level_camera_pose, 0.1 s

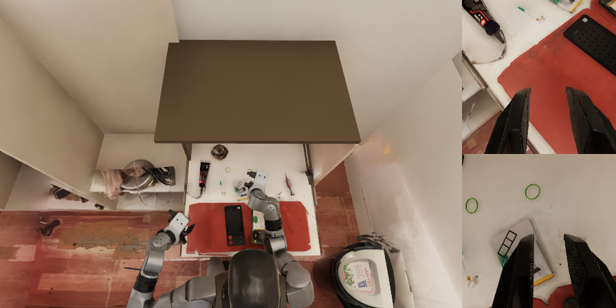R 104 976 324, 3 77 64, 96 16 -24, 23. L -142 933 161, 49 67 55, 75 -1 -66, 28. Camera 1055, 1 90 43, 100 -1 0
R526744331503577564596516476023 L464733290549567555575499434028

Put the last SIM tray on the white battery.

R532741329491575566599516495023
